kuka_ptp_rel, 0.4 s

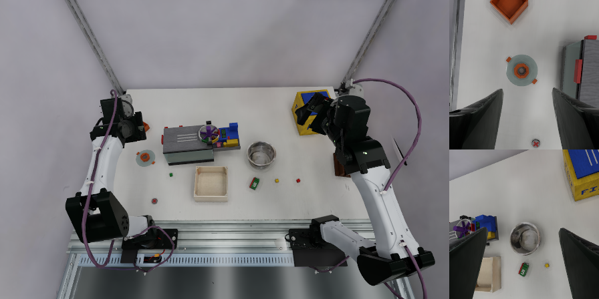R joints 12 58 73 -37 7 27, 307 -243 359, 93 8 -37, -7 -92 -38, 85. L joints 9 77 66 -38 -1 0, 344 368 199, 66 11 -74, 17 -99 0, 57. Camera -177 15 966, 51 2 -86, 0 -100 -2

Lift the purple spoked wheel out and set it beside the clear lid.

L: PTP_REL {A1 -17.97, A2 5.65, A3 7.73, A4 -1.59, A5 -2.79, A6 -3.32}
L: GRIP(58.2)
